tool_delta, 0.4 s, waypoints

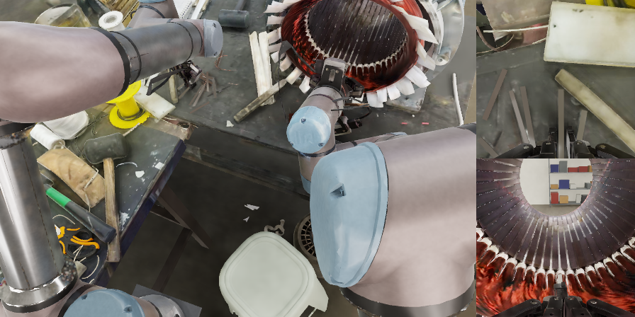R 156 659 593, 37 45 82, 91 2 -42, 0. L -270 745 707, 0 100 0, -79 0 61, 14. Camera 758, -14 86 49, 99 16 0

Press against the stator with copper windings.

R500500517500501501499 L500500500500501500499
